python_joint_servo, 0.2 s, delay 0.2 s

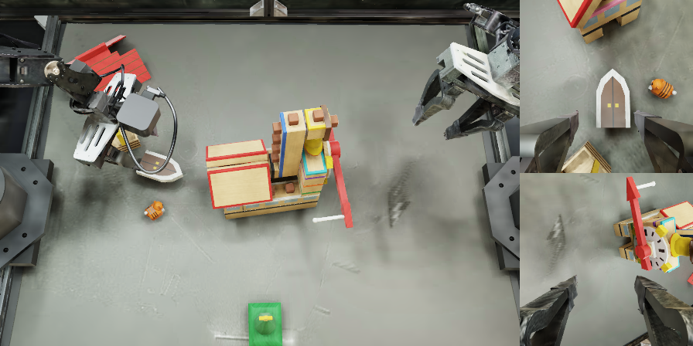R joints -32 -38 42 20 66 60, 62 -227 222, -11 47 -87, 13 88 46, 53. L joints 32 -18 55 -30 39 76, 91 205 81, -12 -44 -89, -94 33 -4, 54. Camera -267 12 839, 38 0 -92, 1 -100 0
right.servo_j([-0.550, -0.667, 0.731, 0.344, 1.153, 1.051])
right.gripper.move(0.053)
left.servo_j([0.551, -0.313, 0.953, -0.529, 0.679, 1.321])
left.gripper.move(0.054)

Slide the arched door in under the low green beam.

right.gripper.move(0.054)
left.servo_j([0.553, -0.296, 0.964, -0.537, 0.685, 1.323])
